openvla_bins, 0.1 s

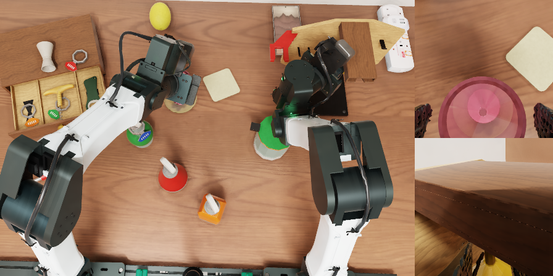R 310 -190 804, 78 -59 21, 63 74 -25, 29. L -71 -141 860, 21 -26 94, 93 34 -11, 85. Camera 869, 0 -32 -95

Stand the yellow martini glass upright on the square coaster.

128 128 128 128 128 128 81 128 128 128 128 128 128 228
